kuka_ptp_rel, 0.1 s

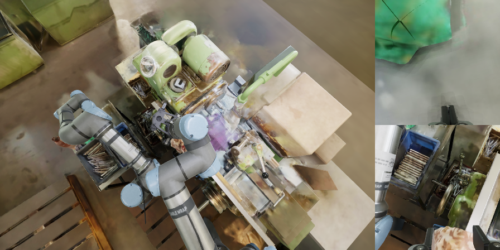R joints -24 -111 -60 -79 104 -38, 356 332 603, -8 40 -91, 96 27 3, 42. L joints -5 -157 -59 -231 -99 112, 143 919 23, -16 8 -98, 46 89 0, 3. Camera 276 148 1338, 20 17 -97, 62 -78 0

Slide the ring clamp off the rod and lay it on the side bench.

R: GRIP(42.0)
L: PTP_REL {A1 -0.05, A2 -0.06, A3 0.12, A4 -0.08, A5 0.00, A6 -0.05}
L: GRIP(0.4)
